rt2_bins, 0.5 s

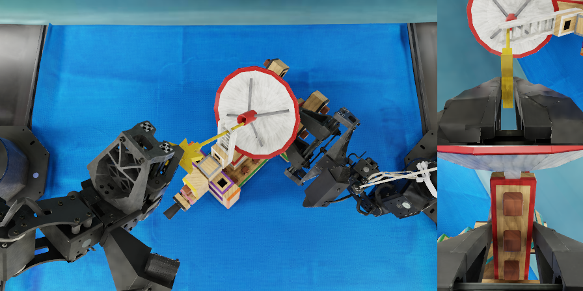R 82 -110 145, 70 72 -1, 51 -49 71, 31. L -49 59 331, 52 -58 -63, -45 44 -78, 8. Camera -174 -5 791, 30 2 -95, 2 -100 -2

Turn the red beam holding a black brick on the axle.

0 128 128 128 128 128 128 255 132 124 123 128 128 128 255
